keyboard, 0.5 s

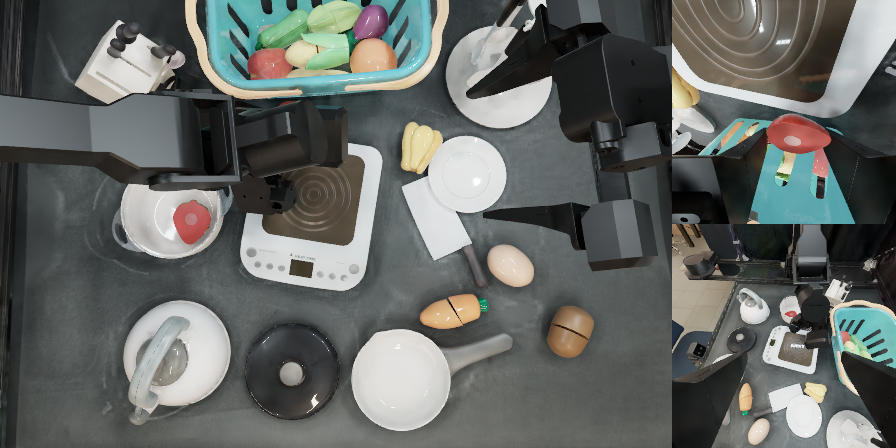R 113 395 102, -76 64 -9, -10 2 100, 86. L -56 654 209, 32 82 47, -95 29 15, 48. Camera 706, 0 99 12, 100 0 0

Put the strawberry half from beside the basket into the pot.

L> a3 r9 s10 k1 e1 x3
